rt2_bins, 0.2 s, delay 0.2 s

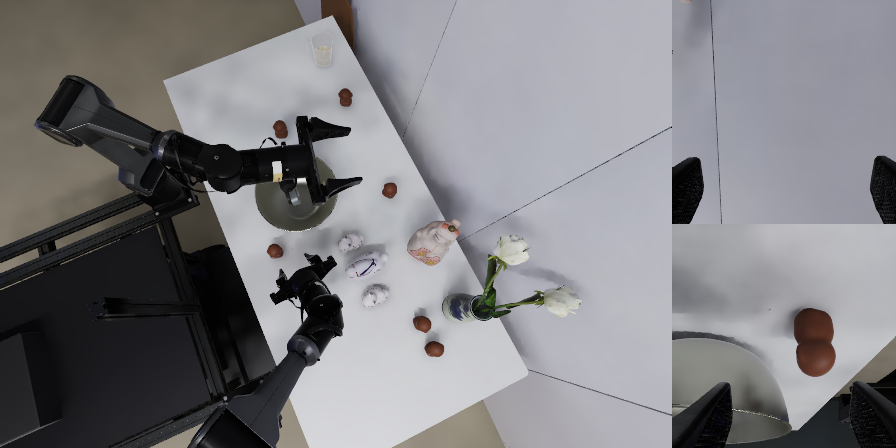R 233 -36 115, -12 61 -78, -99 -15 3, 62. L 408 65 375, 95 -20 -23, 21 98 1, 88. Camera 279 -163 953, 10 21 -97, 91 -41 0

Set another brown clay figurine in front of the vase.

0 124 133 127 129 127 130 95 128 128 128 128 128 128 29
